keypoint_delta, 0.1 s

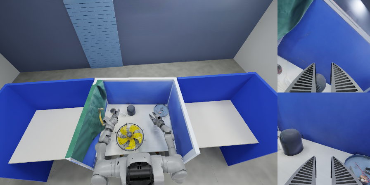R 118 1286 716, -39 42 82, 90 -1 44, 39. L -259 1126 668, 18 21 96, 78 -62 -1, 39. Camera 1421, -2 77 63, 100 3 0

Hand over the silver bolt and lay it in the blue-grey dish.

R498500499495500498503500502 L500500500504497500497503500
